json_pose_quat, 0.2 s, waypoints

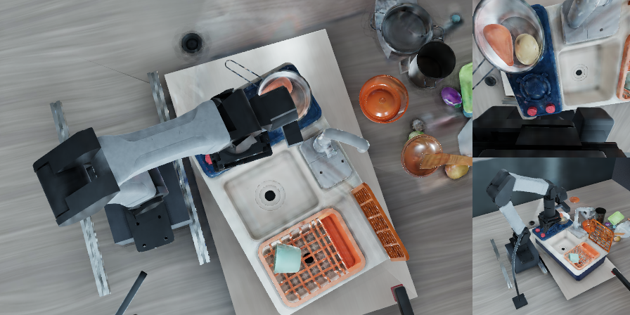R 144 23 157, 1 0 -100, 0 -100 0, 37. Camera 126 -181 1525, 4 13 -99, 95 -30 0
{"arm": {"position": [0.144, 0.023, 0.157], "rotation": [0.000, 1.000, 0.000, 0.005], "gripper": 0.037}}

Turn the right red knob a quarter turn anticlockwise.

{"arm": {"position": [0.142, 0.022, 0.140], "rotation": [0.003, 1.000, 0.000, -0.004], "gripper": 0.038}}
